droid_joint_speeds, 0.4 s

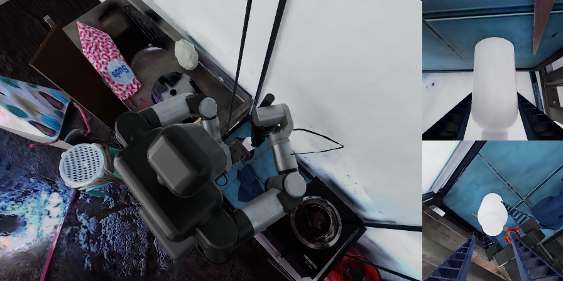R joints -81 -29 57 -76 -76 94 16, 402 -33 182, 1 0 -100, -70 -71 0, 59. L joints -85 13 -112 -98 18 85 138, 401 -34 86, 76 -4 -65, 5 100 0, 68. Camera 37 -144 1196, 20 22 -95, 75 -66 0

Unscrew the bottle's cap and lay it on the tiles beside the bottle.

[0.01, 0.01, 0.04, 0.02, 0.00, -0.05, -0.01, 0.44, 0.00, 0.00, 0.00, 0.00, 0.00, 0.00, 0.00, 0.73]
